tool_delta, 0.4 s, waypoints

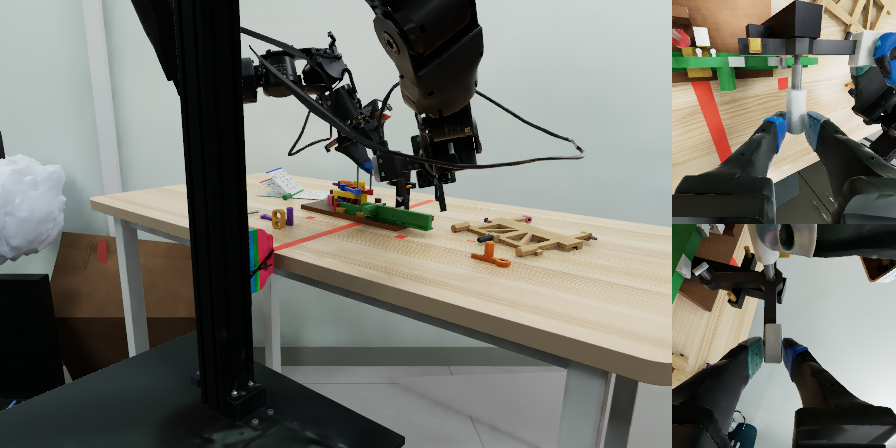R 158 100 831, 2 19 98, -18 -97 19, 15. L 75 114 833, 50 86 -15, 62 -47 -63, 16. Camera 230, 0 25 97, 100 0 0

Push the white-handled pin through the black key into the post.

R500500500500500500485 L509500502500499500484
